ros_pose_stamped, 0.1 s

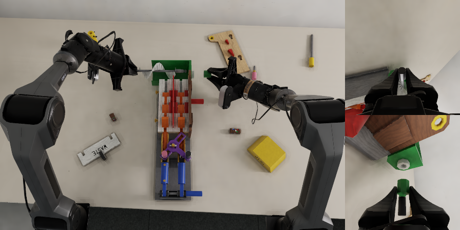R 468 -88 61, 53 79 -32, 49 2 87, 22. L 456 173 85, 22 -49 -84, 97 4 23, 13. Camera -3 12 840, 38 3 -93, 5 -100 -1
right_pose: {position: {x: 0.4681, y: -0.0875, z: 0.0609}, orientation: {x: 0.387, y: 0.713, z: 0.582, w: 0.054}}
right_gripper: {position: 0.0216}
left_pose: {position: {x: 0.4561, y: 0.1726, z: 0.0849}, orientation: {x: 0.686, y: 0.672, z: -0.096, w: 0.262}}
left_gripper: {position: 0.0126}

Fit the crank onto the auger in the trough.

right_pose: {position: {x: 0.4681, y: -0.0876, z: 0.0609}, orientation: {x: 0.387, y: 0.713, z: 0.582, w: 0.054}}
right_gripper: {position: 0.0065}
left_pose: {position: {x: 0.4552, y: 0.1717, z: 0.0711}, orientation: {x: 0.686, y: 0.672, z: -0.097, w: 0.260}}
left_gripper: {position: 0.0000}
